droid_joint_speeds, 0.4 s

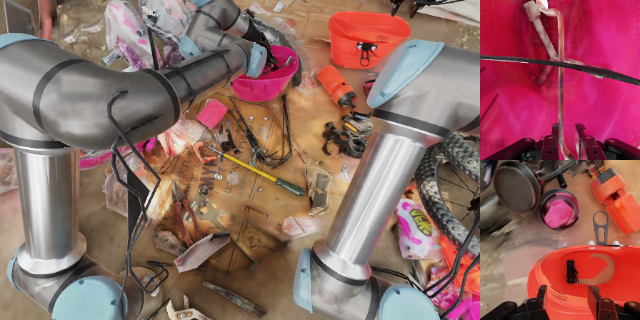R joints 69 -37 29 -82 -90 -12, 816 -475 217, -1 0 -100, 16 99 0, 50. L joints 63 -47 76 -139 -124 58, 703 -84 122, 0 -63 -78, 100 -2 1, 21. Camera 84 -6 764, 39 4 -92, 2 -100 -3

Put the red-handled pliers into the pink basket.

[0.00, 0.00, 0.00, 0.00, 0.00, 0.00, 0.43, 0.00, -0.25, -0.06, 0.43, 0.06, 0.25, 0.28]
